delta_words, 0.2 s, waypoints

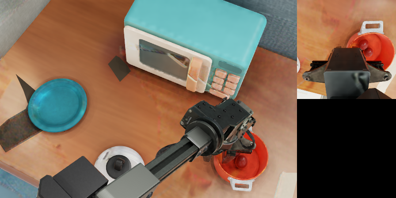R 109 733 232, 0 100 0, 99 0 -11, 19. Camera 768, 0 91 41, 100 0 0

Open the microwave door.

R right 1 up 12 tipaway 0 open 1
